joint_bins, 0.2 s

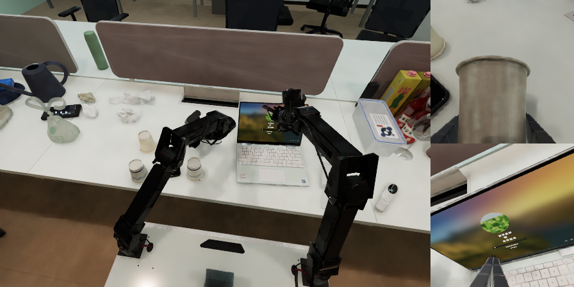R joints 17 105 92 -27 5 34, 512 -171 192, 73 12 -67, -18 -91 -37, 0. L joints -30 145 126 -73 -55 -92, 488 186 57, 39 72 -58, 88 -48 -1, 59. Camera -195 -12 810, 65 9 -76, 14 -99 0

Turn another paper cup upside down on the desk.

128 128 128 128 128 128 0 128 128 127 128 128 128 168
